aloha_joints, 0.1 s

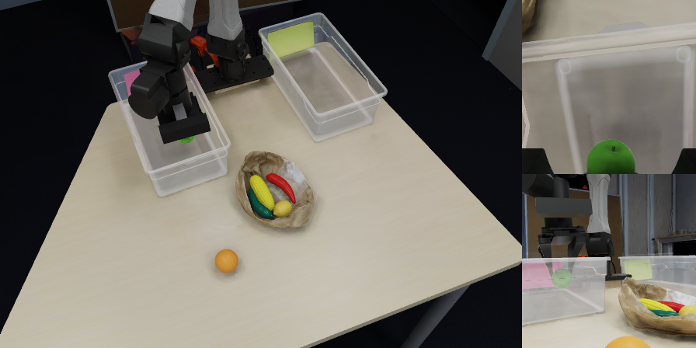R joints -44 88 52 -52 -6 -41, 149 -162 71, 10 5 -99, -5 -100 -6, 35. Camera 887 -258 880, -55 21 -81, 35 94 0
[-0.776, 1.536, 0.912, -0.913, -0.106, -0.723, 0.47]

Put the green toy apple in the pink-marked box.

[-0.793, 1.576, 0.882, -0.806, -0.120, -0.793, 0.00]
